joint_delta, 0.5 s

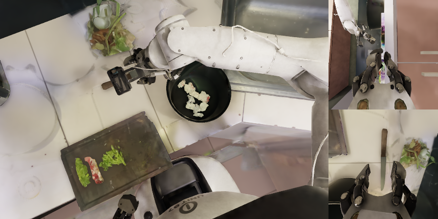R joints 7 -60 -4 -87 -23 -33 50, 498 -12 101, 22 45 -86, 96 5 27, 59. L joints 145 -65 -90 -111 163 45 36, 147 155 5, 67 -74 0, 0 -1 -100, 3. Camera 233 3 786, 18 -8 -98, -39 -92 0

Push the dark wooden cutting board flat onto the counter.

R500500500500500500500501 L456482494497493452521499
